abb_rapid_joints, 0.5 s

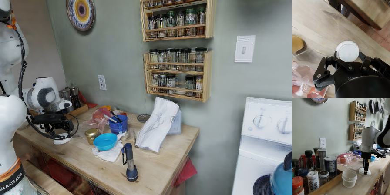R joints 48 9 -11 -158 3 167 2, 311 224 10, 0 0 -100, -51 86 0, 88. Camera -68 -632 508, 77 54 -35, 55 -83 -8
MoveAbsJ [47.6,8.6,-10.7,-158.4,3.3,167.4,2.2], vmax, fine, tool0;
g_MoveTo 88.2;

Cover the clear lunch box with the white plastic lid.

MoveAbsJ [47.0,8.1,-10.1,-158.5,4.3,167.0,1.4], vmax, fine, tool0;
g_MoveTo 48.3;
